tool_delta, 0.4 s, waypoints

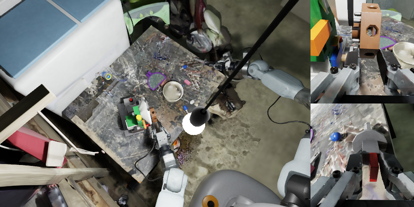R 323 1066 635, -81 45 38, 58 48 66, 20. L -4 921 234, -30 26 92, 95 -2 31, 22. Camera 1099, 0 94 33, 100 0 0

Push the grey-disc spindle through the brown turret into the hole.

R522483489501501500480 L500500500500500500478
